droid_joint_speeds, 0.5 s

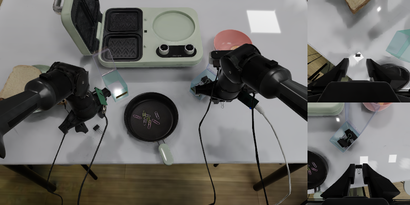R joints 21 100 -71 -11 58 30, 341 -185 93, 17 -10 -98, -5 -99 10, 17. L joints -22 100 -61 -2 55 -67, 290 184 56, -1 1 -100, 75 -66 -1, 44. Camera 17 10 680, 47 0 -88, -1 -100 0

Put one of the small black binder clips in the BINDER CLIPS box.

[0.09, 0.16, -0.29, -0.20, 0.08, -0.52, 1.00, 0.00, 0.00, 0.00, 0.00, 0.00, 0.00, 0.46]
